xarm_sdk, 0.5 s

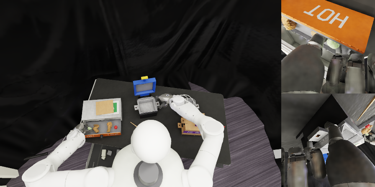R 556 -102 79, -6 36 -93, -98 -21 -1, 54, tips -47 -66 205, -45 -133 203, -23 -72 106, -6 -78 95, 15 -80 89. L 346 445 36, 16 -36 -92, 58 79 -21, 32, tips -45 79 199, -44 123 200, -18 76 104, 0 81 93, 21 83 87. Camera 10 32 1243, 48 1 -88, 2 -100 0
right.set_servo_cartesian([555.7, -102.4, 79.5, -179.2, 21.6, -77.9])
right.set_gripper_position(486)
right.move_thumb(-47.2, -66.1, 205.3)
right.move_index(-45.1, -132.8, 202.9)
right.move_middle(-23.3, -71.9, 106.0)
right.move_ring(-5.5, -77.5, 94.7)
right.move_little(15.2, -79.8, 88.6)
left.set_servo_cartesian([345.7, 445.4, 35.7, -167.2, 19.6, 147.8])
left.set_gripper_position(290)
left.move_thumb(-45.0, 78.7, 198.6)
left.move_index(-44.2, 123.1, 200.0)
left.move_middle(-18.2, 76.0, 103.9)
left.move_ring(-0.2, 81.3, 92.9)
left.move_little(20.6, 82.9, 86.8)

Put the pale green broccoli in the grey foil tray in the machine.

right.set_servo_cartesian([556.5, -110.3, 98.0, -179.3, 21.6, -77.9])
right.set_gripper_position(509)
right.move_thumb(-47.2, -66.2, 205.3)
right.move_index(-45.1, -132.6, 202.9)
left.set_servo_cartesian([345.7, 445.7, 57.1, -167.2, 19.6, 147.8])
left.set_gripper_position(215)
left.move_thumb(-45.1, 78.5, 198.6)
